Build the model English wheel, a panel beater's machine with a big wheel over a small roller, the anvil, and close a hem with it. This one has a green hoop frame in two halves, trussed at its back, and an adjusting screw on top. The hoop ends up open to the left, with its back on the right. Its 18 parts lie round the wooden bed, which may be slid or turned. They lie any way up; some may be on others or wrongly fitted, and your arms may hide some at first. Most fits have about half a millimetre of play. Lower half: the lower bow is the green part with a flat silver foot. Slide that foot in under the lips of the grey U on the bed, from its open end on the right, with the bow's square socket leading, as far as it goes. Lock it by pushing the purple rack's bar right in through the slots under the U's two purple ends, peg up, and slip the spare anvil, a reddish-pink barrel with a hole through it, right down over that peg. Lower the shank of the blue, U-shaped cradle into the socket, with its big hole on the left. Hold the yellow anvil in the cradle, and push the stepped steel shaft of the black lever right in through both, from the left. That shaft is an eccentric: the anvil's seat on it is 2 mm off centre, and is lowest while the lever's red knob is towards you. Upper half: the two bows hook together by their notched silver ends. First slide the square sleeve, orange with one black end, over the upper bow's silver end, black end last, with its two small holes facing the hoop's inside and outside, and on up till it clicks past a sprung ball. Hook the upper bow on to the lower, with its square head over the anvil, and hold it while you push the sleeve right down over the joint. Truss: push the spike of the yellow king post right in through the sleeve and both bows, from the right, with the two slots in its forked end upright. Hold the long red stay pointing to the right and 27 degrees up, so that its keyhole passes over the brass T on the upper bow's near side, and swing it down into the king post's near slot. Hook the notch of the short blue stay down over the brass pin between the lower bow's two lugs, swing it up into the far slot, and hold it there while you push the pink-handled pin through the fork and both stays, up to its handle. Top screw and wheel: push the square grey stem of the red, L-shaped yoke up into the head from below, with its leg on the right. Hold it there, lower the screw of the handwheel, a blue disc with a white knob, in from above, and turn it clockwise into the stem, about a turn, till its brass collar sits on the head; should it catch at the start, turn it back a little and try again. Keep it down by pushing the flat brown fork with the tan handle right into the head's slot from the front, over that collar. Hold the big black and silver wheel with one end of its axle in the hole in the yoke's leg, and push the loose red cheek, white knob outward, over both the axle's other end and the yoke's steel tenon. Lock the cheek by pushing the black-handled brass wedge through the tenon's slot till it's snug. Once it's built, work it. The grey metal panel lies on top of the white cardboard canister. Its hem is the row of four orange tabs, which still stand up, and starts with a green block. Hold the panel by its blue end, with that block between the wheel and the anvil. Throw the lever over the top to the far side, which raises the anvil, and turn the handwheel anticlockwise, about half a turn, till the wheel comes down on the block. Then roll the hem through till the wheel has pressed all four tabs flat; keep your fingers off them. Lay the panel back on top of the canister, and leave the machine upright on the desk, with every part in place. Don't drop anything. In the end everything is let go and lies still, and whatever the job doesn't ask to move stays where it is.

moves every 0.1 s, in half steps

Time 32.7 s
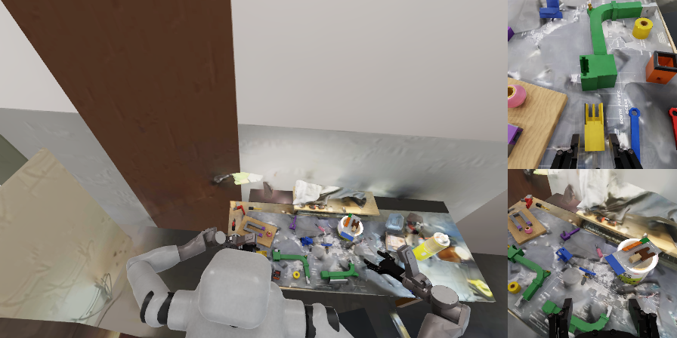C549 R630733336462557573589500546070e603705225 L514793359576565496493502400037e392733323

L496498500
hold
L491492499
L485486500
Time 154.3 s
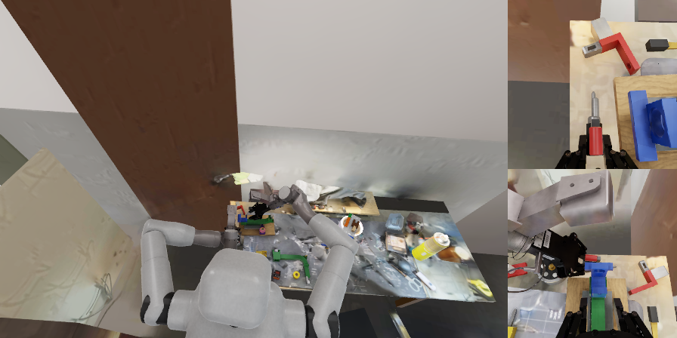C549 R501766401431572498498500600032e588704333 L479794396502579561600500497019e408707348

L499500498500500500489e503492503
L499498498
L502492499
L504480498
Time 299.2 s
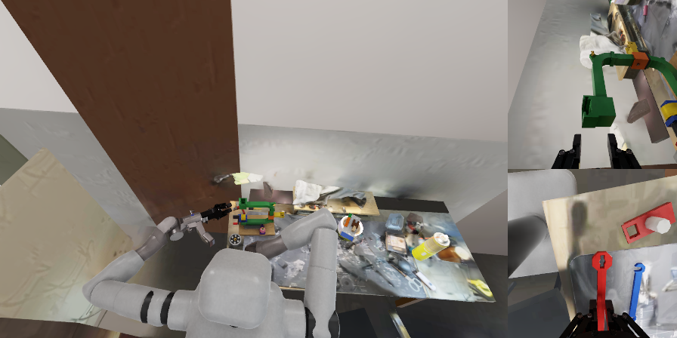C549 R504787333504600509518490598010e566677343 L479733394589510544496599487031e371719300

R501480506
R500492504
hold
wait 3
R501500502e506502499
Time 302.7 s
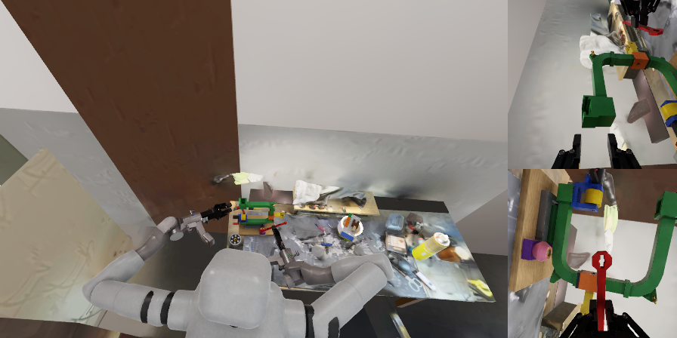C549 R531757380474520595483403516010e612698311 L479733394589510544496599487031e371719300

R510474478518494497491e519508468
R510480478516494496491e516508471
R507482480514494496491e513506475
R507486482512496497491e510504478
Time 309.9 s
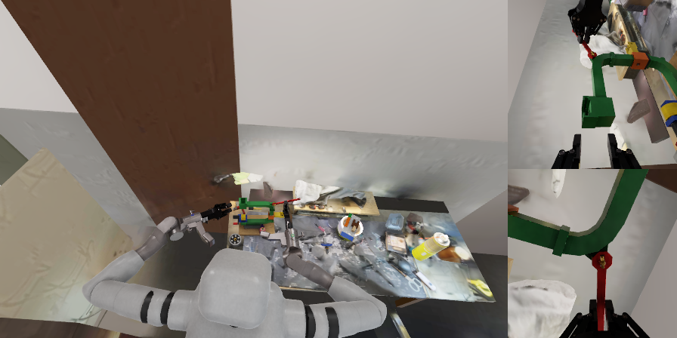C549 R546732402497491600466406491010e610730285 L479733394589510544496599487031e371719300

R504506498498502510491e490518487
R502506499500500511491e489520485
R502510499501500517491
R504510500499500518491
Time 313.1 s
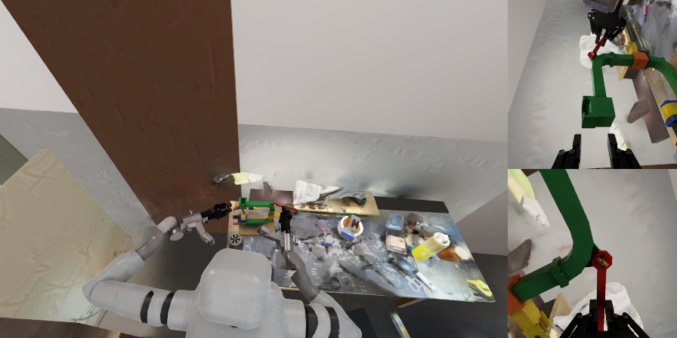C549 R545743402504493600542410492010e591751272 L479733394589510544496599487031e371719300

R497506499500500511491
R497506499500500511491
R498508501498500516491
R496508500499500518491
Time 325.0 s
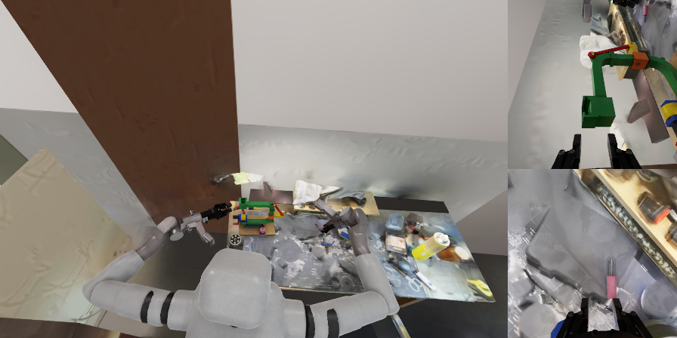C549 R602781390481595525572496569029e615717293 L479733394589510544496599487031e371719300

R518502507495498498500
R514502507
R505506507498500501500
R506508504
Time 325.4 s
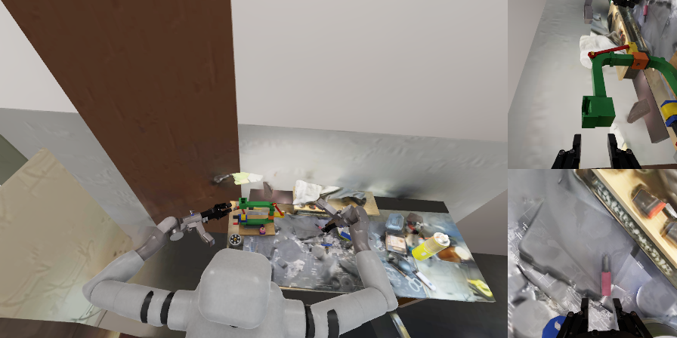C549 R604783391482596523572497569029e615716295 L479733394589510544496599487031e371719300

R507506506497500499500e501484513
R507506506e503480512
R509502505
R509502505498500501500
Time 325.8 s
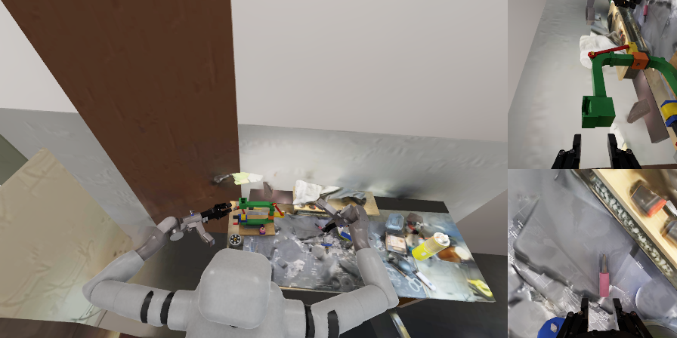C549 R605784391482596521572498570029e615714297 L479733394589510544496599487031e371719300

R506504504
R507504506497500499500
R506506504
R505506507e500486511
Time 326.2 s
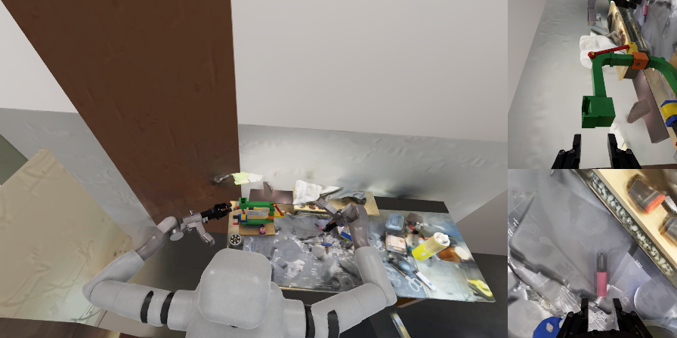C549 R606786392482596519572499570029e614714299 L479733394589510544496599487031e371719300

R506506504498498501500e502484510
R510502504
R504498505
hold
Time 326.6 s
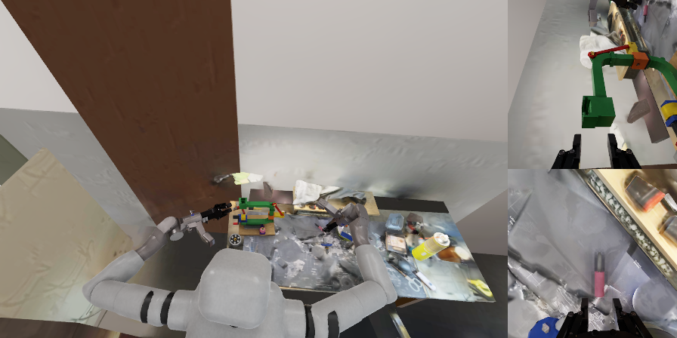C549 R607787392482597518571500570029e614712300 L479733394589510544496599487031e371719300

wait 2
R498510505
R496520506
R495526504
R494528502
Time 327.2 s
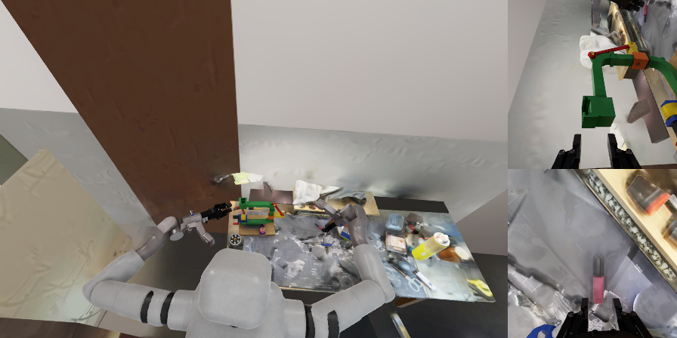C549 R607790394482597519571500570029e613714302 L479733394589510544496599487031e371719300

R495530504
R495530504
R496520502498500501493e499496507
R497508499498500501493e502490506
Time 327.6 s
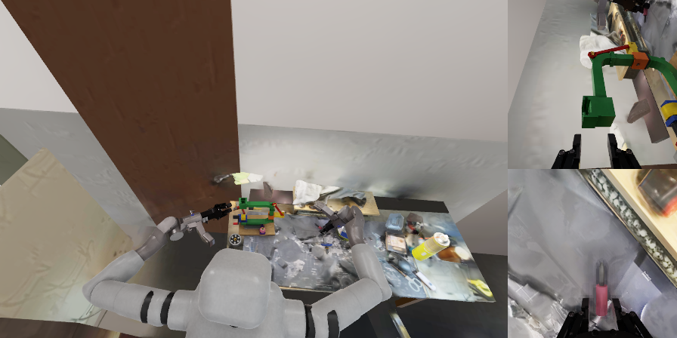C549 R605795394481597518571501571026e612715303 L479733394589510544496599487031e371719300

R503500501499500498487
R503500503502500499490
R503502501502500499485
R500502500500500500489
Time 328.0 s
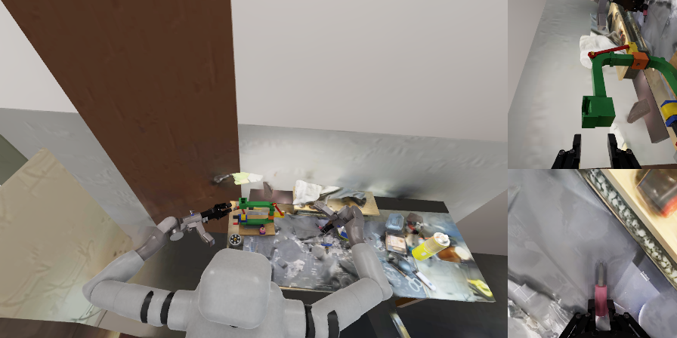C549 R606795395482597518571500571013e612714303 L479733394589510544496599487031e371719300

R500500500500500500492
R500500500500500500493
R500500500500500500493
R500496500
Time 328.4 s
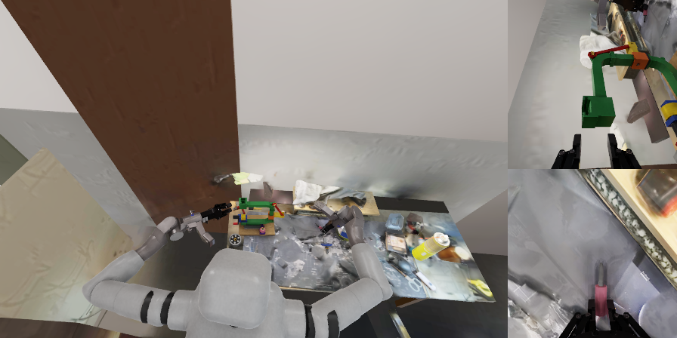C549 R606795394482597518571500571013e612714303 L479733394589510544496599487031e371719300

R500492500
R500476500
R501460502
R502452504
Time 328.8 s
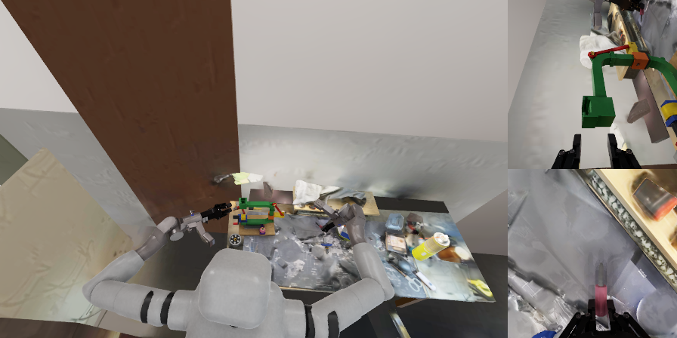C549 R605790394482597518571500571013e613712303 L479733394589510544496599487031e371719300

R502452504
R503454501
R503456501e510468498
R503454501e510466498
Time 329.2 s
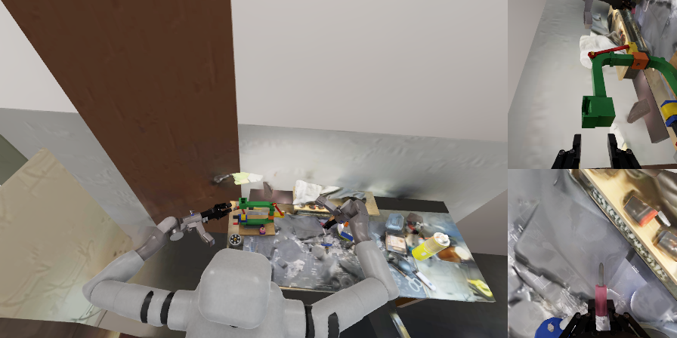C549 R605781394482597518571500571013e615708302 L479733394589510544496599487031e371719300

R505452502
R502468504
R502490504
hold
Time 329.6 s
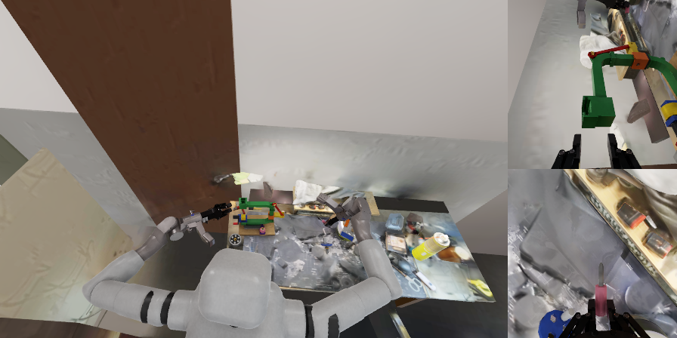C549 R606776394482597518571500571013e616705301 L479733394589510544496599487031e371719300

hold
R499498498501498502490e501498497
R497496488502490504490e506494489
R494494476504478505490e512488477
R489492463507468506490e516482467
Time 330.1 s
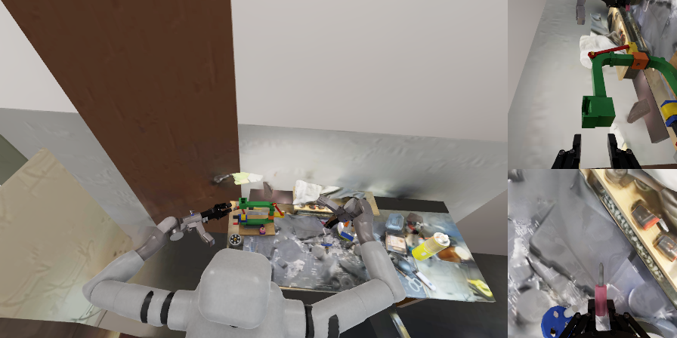C549 R604776391477596518561500579013e617703298 L479733394589510544496599487031e371719300

R485492450508460508490e519480457
R482490438508458509490e518478451
R480490428507458510490e517478449
R479492424507458512490e515478448
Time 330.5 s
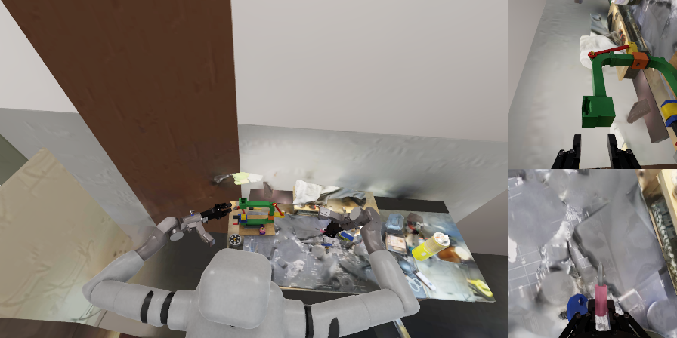C549 R599774378464592515534498594013e621699289 L479733394589510544496599487031e371719300

R476492428505462513490e512480451
R480492432505468511490e508484457
R483492449505476511490e507488465
R490496467503486507490e503492477
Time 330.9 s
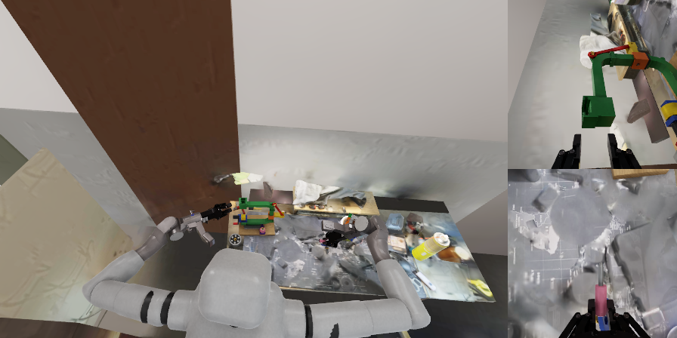C549 R595772366454589509513496599013e623696282 L479733394589510544496599487031e371719300

R496498486e502496490
R498498496
hold
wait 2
R539526475499502492490e503494481
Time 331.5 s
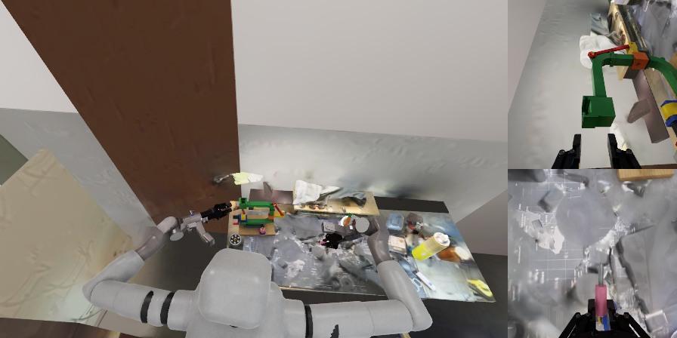C549 R596773365455589509511496599013e623695279 L479733394589510544496599487031e371719300

R620580405493506473490e505482439
R676614336485506461490e502472408
R641592340486504471490e499474420
R559540414491502489490e499486461
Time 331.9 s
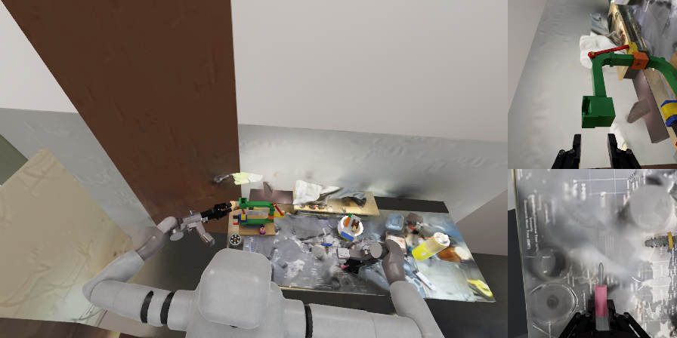C549 R623790340474596504513499599013e623692267 L479733394589510544496599487031e371719300

R510508478
hold
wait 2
R502504499
R502508499
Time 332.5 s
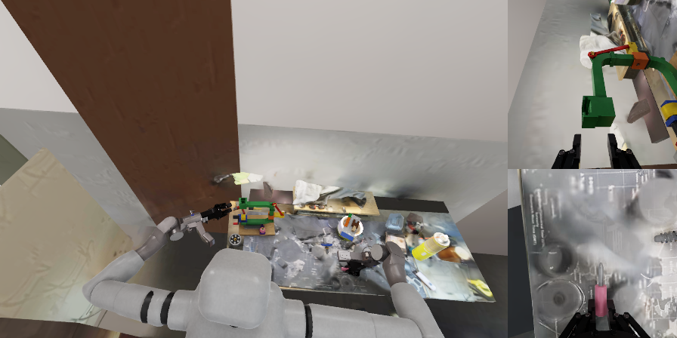C549 R623791339474596504513500599013e623691266 L479733394589510544496599487031e371719300

R502512499
R501512497
R501508497
R501508497
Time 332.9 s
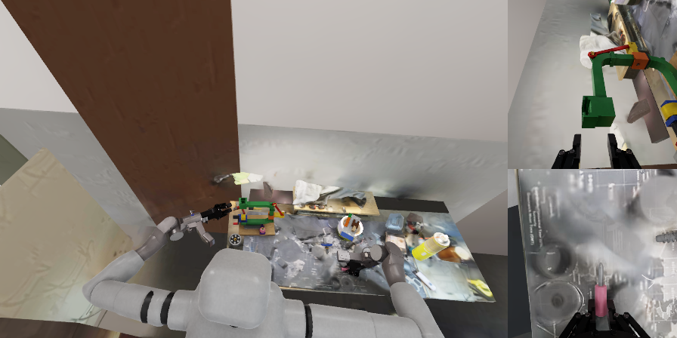C549 R623792339474596504513500599013e623692267 L479733394589510544496599487031e371719300

R501510497
R501512497
R501510497
R501508497
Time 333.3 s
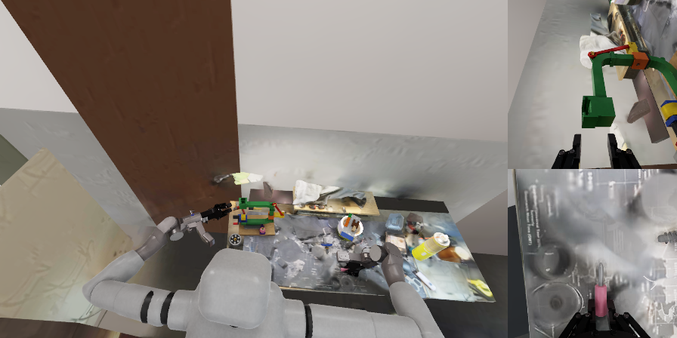C549 R623794339474596504513500599013e623692267 L479733394589510544496599487031e371719300

R501508497
R501508497
R501506497
R501506497
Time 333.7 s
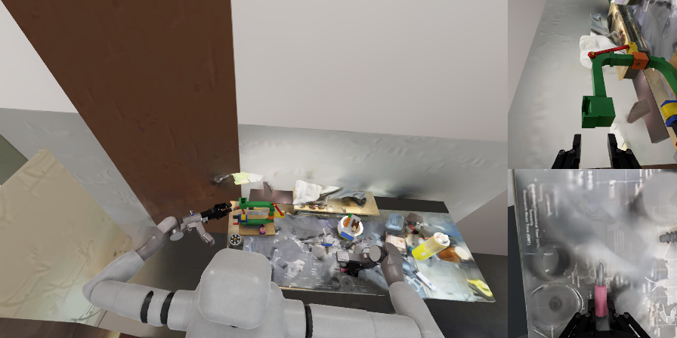C549 R623795339474596504513500599013e623692268 L479733394589510544496599487031e371719300

R502504499
R503504497
R503502497
R501502497
R501502497
R501502497
R501502497
R501502497
hold
R500500500
hold
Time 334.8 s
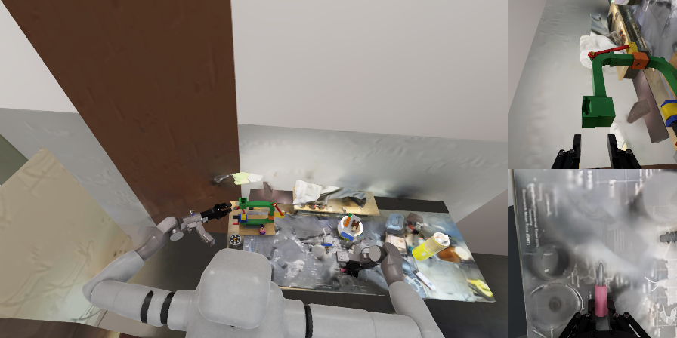C549 R623795339474596504513500599013e623692268 L479733394589510544496599487031e371719300

hold
hold
R500500500500500500514
hold
R500496500500500500515
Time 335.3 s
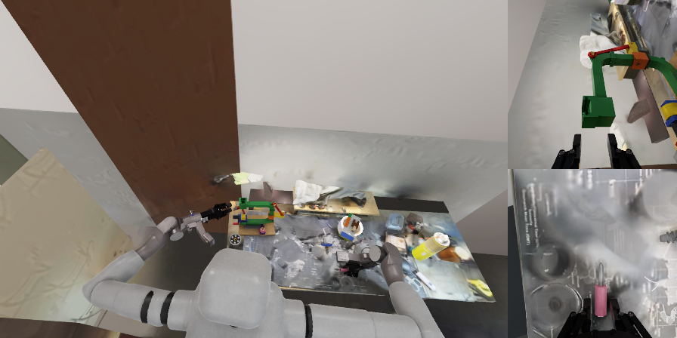C549 R623795339474597503513500599025e623692268 L479733394589510544496599487031e371719300

R500494500500500500507
R501494502
R502496504
R503490503
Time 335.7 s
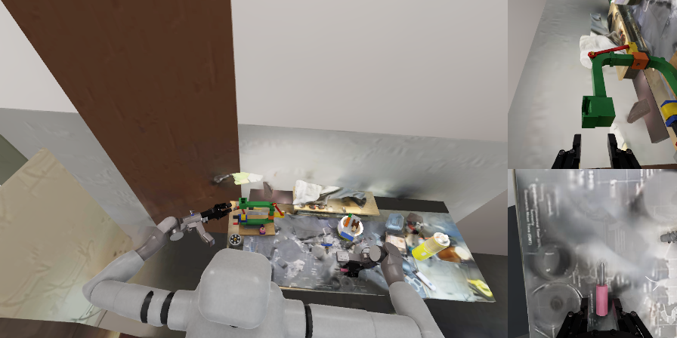C549 R623794338474597503513501599030e623692267 L479733394589510544496599487031e371719300

R505482502
R506476504
R503474503
R503472503
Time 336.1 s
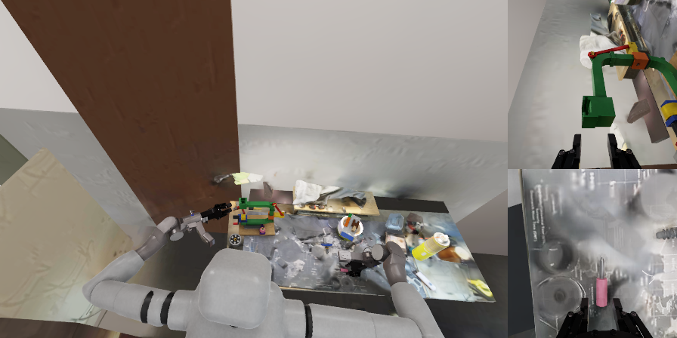C549 R624790338474597503513501599030e623691266 L479733394589510544496599487031e371719300

R506472504
R504482505
R502492504
hold
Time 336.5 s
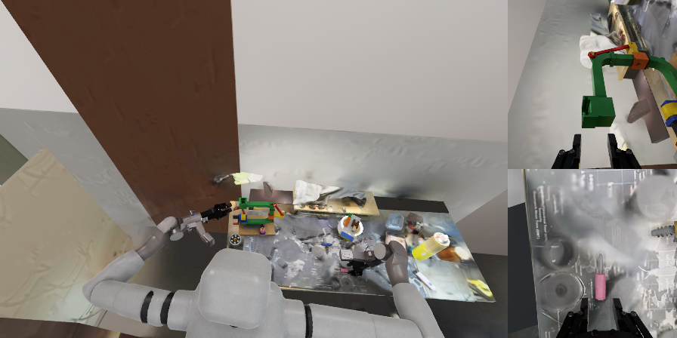C549 R625788338474597503513500599030e623691265 L479733394589510544496599487031e371719300

R499498503
R499498503
R499498503
R499498503
R499498503
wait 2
R490494502500500496500
R482492503499500492500
R477490503498498490500
R479490502498498490500
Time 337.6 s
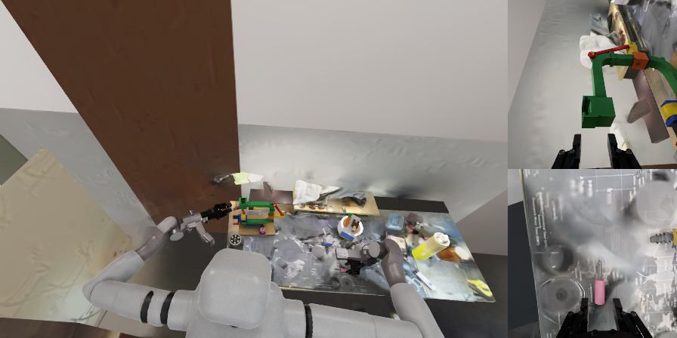C549 R622786339480598502514501599030e623691264 L479733394589510544496599487031e371719300

R486494502
R488496503500498496493
R489498500499500492493
R486498502501500491495
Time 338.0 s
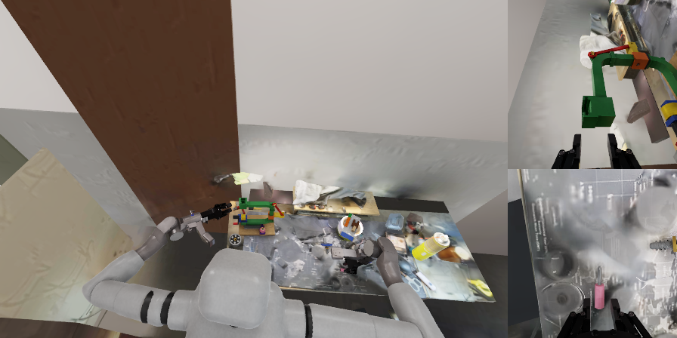C549 R619785339485599502513500599024e623690263 L479733394589510544496599487031e371719300

R486498502499500494500
R487498501499500494500
R488498503499498494500
R488498503499498494500
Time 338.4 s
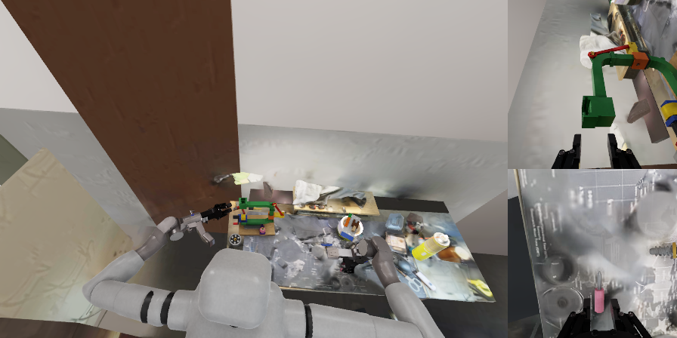C549 R617785340489599501514500599024e623690263 L479733394589510544496599487031e371719300

R490498502
R487498501500498496500
R494498501
R494502501498500496500
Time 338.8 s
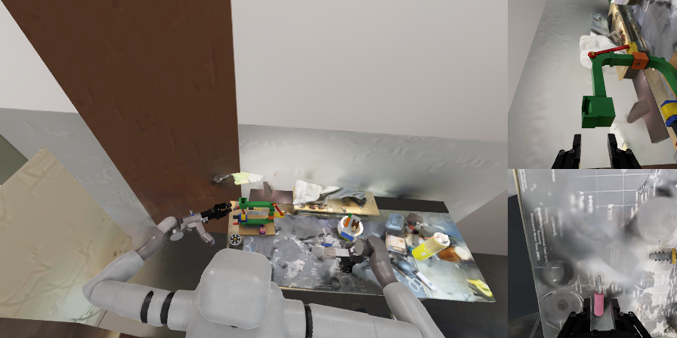C549 R616785340492600501513500599024e623690263 L479733394589510544496599487031e371719300

R496504502499500492500
R490506502499498492500
R489508500498498494500
R491508499498500494500
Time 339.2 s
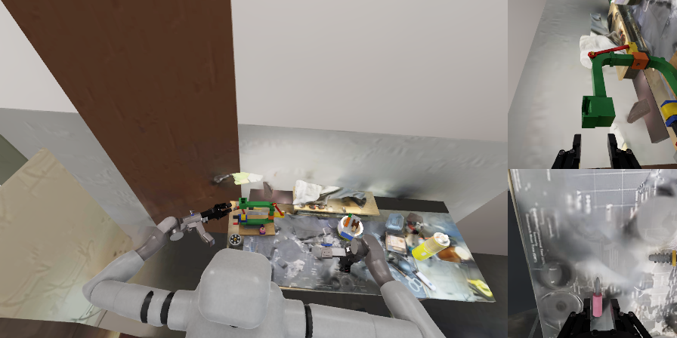C549 R615786341497600501514500599024e623691265 L479733394589510544496599487031e371719300

R490508498499500494500
R492506497
R496504495
R498504496
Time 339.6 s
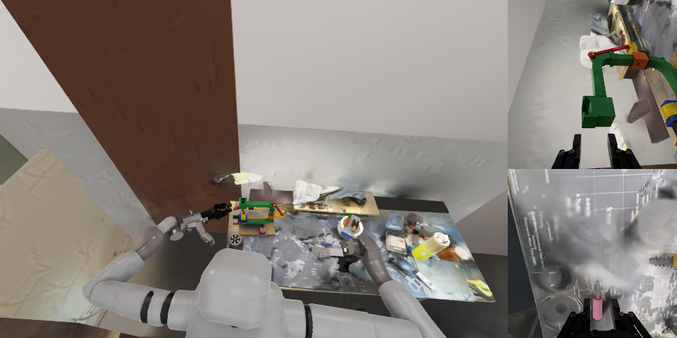C549 R614786341499600501513499599024e623691265 L479733394589510544496599487031e371719300

R498504496
hold
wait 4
R500512500497500499500
R500522500
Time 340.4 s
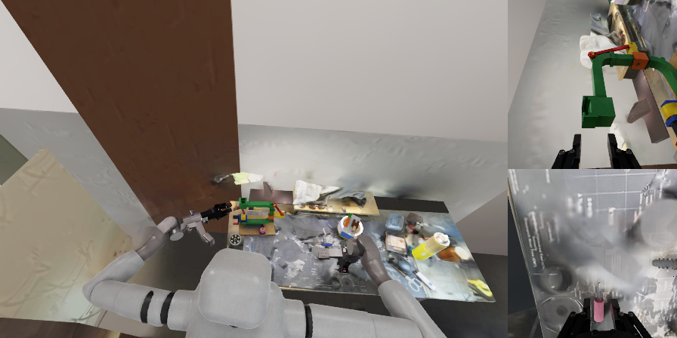C549 R613788340500600500513500599024e623691266 L479733394589510544496599487031e371719300

R500528500
R502528499
R501530497
R501530497
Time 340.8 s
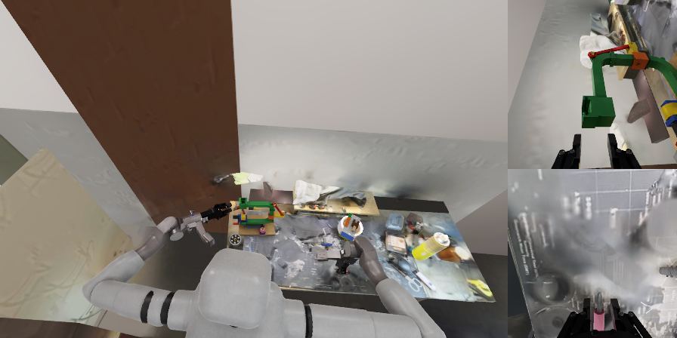C549 R613794340500600500513500599024e623692268 L479733394589510544496599487031e371719300

R501518497499500498490
R502508499499500498490
R500504500500500500487
R500506500500500500492
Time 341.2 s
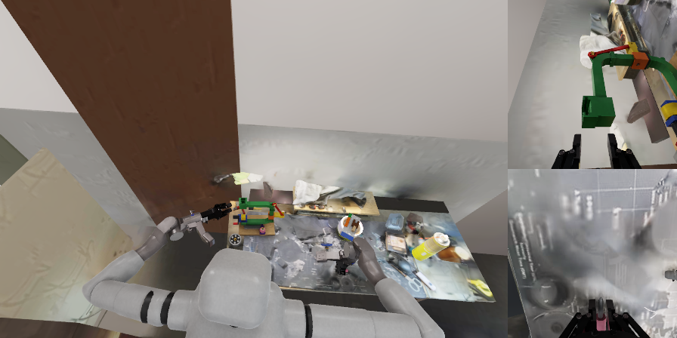C549 R613796340501600499513500599009e623693269 L479733394589510544496599487031e371719300

R500504500500500500488
R500502500500500500493
R502500499500500500495
R500500500500500500495
R500500500500500500495
R500496500
R500492500
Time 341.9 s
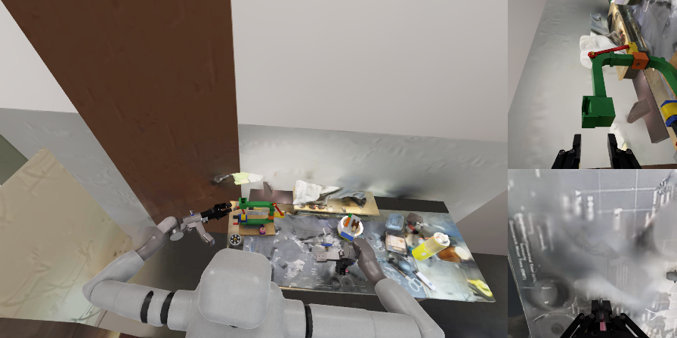C549 R613796340501600499513501599005e623693269 L479733394589510544496599487031e371719300

R503476501
R502460504
R501452506
R501452506
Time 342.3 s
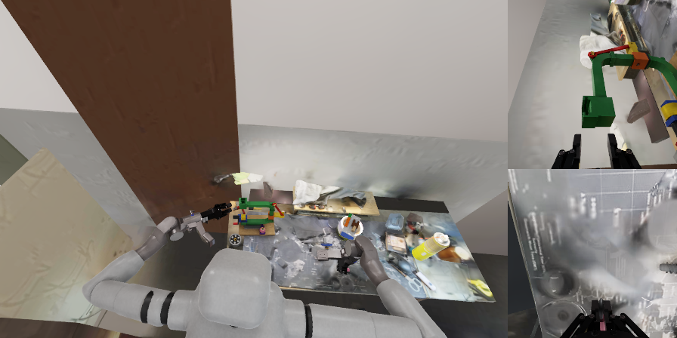C549 R613789339500600499513501599005e623691266 L479733394589510544496599487031e371719300

R503452507
R502452506
R502452506
R501452506
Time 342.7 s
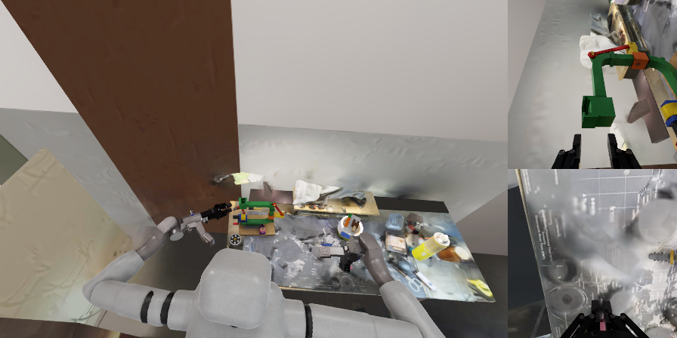C549 R614780339501600499513501599005e623690264 L479733394589510544496599487031e371719300

R501470506
R500488504
hold
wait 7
R495500504e500502504
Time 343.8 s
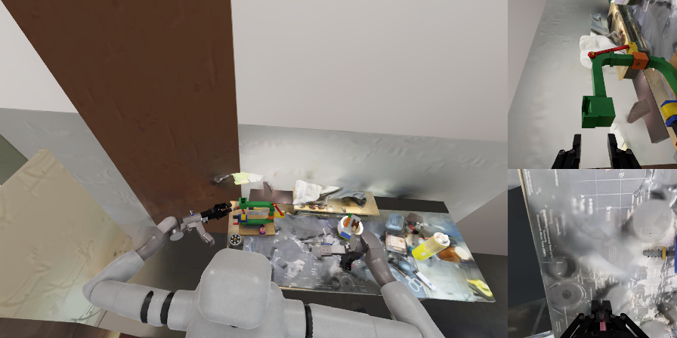C549 R614777340501600500513500599005e623690263 L479733394589510544496599487031e371719300

R481502512502502506495e501502508
R462504523504504514495e501504513
R449502533508508518495e502506519
R436500543509510522495e503508523
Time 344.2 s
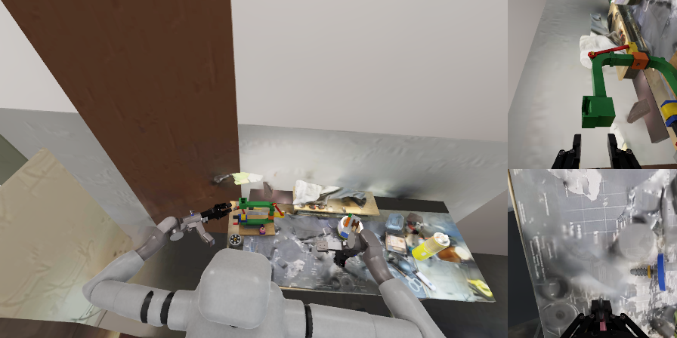C549 R604777346490599504518498598005e623691266 L479733394589510544496599487031e371719300

R422498551509512527495e502510530
R412492559510514528495e501510534
R407486562509516531495e500510537
R402482561507518532495e500510541
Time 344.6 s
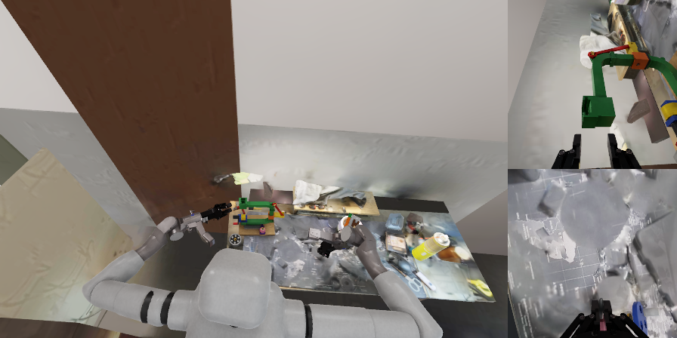C549 R585775358468594513530496595005e623693272 L479733394589510544496599487031e371719300

R402478561503522533495e499508544
R404472560501522532495e498506546
R410470560497524529495e497504549
R411468555495524528495e495502550
